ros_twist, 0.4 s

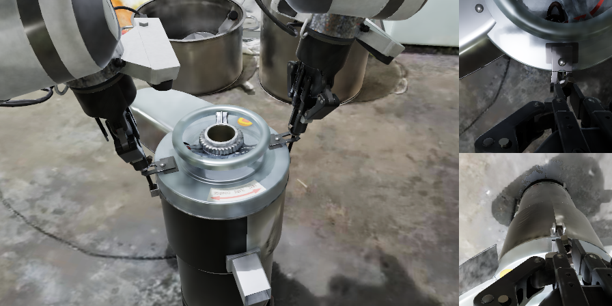R 454 -159 -24, -5 20 -98, -97 -24 0, 13. L 389 99 -23, 6 -18 -98, -98 -22 -2, 14. Camera -130 -3 428, 75 -5 -66, -8 -100 -1

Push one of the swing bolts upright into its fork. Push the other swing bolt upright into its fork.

right_twist: {linear: {x: -0.003, y: 0.010, z: 0.000}, angular: {x: -0.12, y: -0.03, z: -0.01}}
right_gripper: {position: 0.000}
left_twist: {linear: {x: 0.004, y: -0.010, z: 0.001}, angular: {x: 0.12, y: 0.02, z: 0.01}}
left_gripper: {position: 0.000}
